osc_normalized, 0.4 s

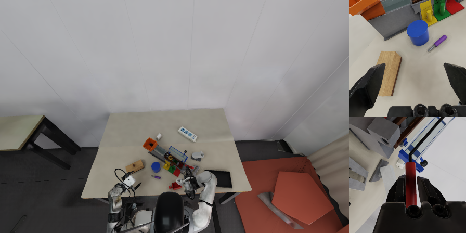R 316 -92 112, 94 9 -33, 25 45 86, 15. L 232 250 132, 69 -44 -57, -69 -64 -34, 82. Camera -47 -39 1093, 65 4 -76, 3 -100 -3

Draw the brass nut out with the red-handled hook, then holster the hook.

[0.173, -0.162, 0.314, 0.211, -0.116, -0.029, 1.00, 0.000, 0.000, 0.000, 0.000, 0.000, 0.000, -1.00]
